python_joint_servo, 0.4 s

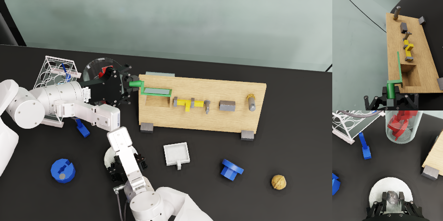R joints 65 9 -103 -73 94 10 -39, 521 120 30, 65 39 -65, 52 -86 0, 24. L joints -58 29 53 -52 6 -26 -37, 656 108 174, 53 -74 -42, -64 -3 -76, 16. Camera 192 -28 1007, 44 6 -90, 13 -99 0
right.servo_j([1.133, 0.156, -1.793, -1.277, 1.635, 0.170, -0.674])
right.gripper.move(0.024)
left.servo_j([-1.004, 0.498, 0.926, -0.910, 0.102, -0.447, -0.653])
left.gripper.move(0.016)

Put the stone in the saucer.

right.servo_j([1.133, 0.154, -1.794, -1.278, 1.634, 0.167, -0.673])
right.gripper.move(0.019)
left.gripper.move(0.013)
